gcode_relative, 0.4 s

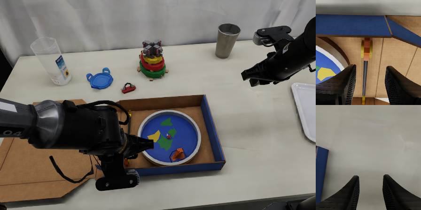R 319 -267 165, 41 5 -91, 13 -99 0, 28. L 186 117 76, 32 0 -95, 3 100 1, 35. Camera -49 37 548, 63 -4 -78, -9 -100 -2

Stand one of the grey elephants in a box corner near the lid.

T1 G91 G1 X0.0 Y0.0 Z0.0 A0.0 B0.0 C0.0 S28.5
T2 G91 G1 X25.3 Y-5.4 Z24.2 A-3.4 B1.2 C11.9 S36.5
